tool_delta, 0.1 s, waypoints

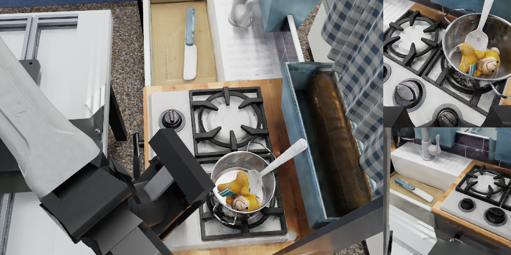R -25 577 158, 56 71 42, 58 3 -82, 32. Camera 745, 1 89 46, 100 -1 0

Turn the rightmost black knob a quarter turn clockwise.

R504518495469502525496
